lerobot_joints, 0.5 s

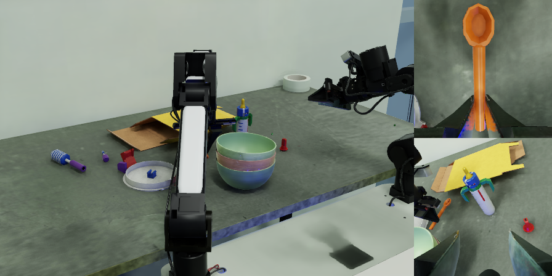R joints 16 26 24 -21 -5 25, 244 -220 191, 85 32 -41, 14 -90 -41, 43. L joints -36 141 132 -78 -2 -18, 402 22 48, 2 0 -100, -30 -95 -1, 9. Camera -640 667 592, 78 -49 -38, -53 -85 0
{"right_j1.pos": 15.7, "right_j2.pos": 25.5, "right_j3.pos": 24.3, "right_j4.pos": -20.5, "right_j5.pos": -5.1, "right_j6.pos": 24.9, "right_grip.pos": 49, "left_j1.pos": -35.7, "left_j2.pos": 141.3, "left_j3.pos": 131.6, "left_j4.pos": -77.8, "left_j5.pos": -1.6, "left_j6.pos": -17.5, "left_grip.pos": 11}

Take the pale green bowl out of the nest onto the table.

{"right_j1.pos": 29.4, "right_j2.pos": 63.8, "right_j3.pos": 42.0, "right_j4.pos": -16.6, "right_j5.pos": -11.1, "right_j6.pos": -0.8, "right_grip.pos": 35, "left_j1.pos": -19.5, "left_j2.pos": 124.2, "left_j3.pos": 108.8, "left_j4.pos": -72.3, "left_j5.pos": -1.3, "left_j6.pos": 27.0, "left_grip.pos": 0}
